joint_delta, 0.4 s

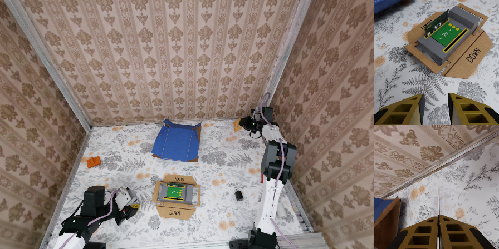R joints -18 137 113 -22 -37 21, 605 -398 115, 71 40 -58, -10 -75 -65, 1. L joints -9 40 21 -31 37 35, 183 177 118, 42 -67 -61, -85 -53 0, 26. Camera -89 -35 896, 67 -4 -74, -7 -100 -1

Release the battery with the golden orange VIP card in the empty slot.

R501381436505491469499 L500500500500500500501
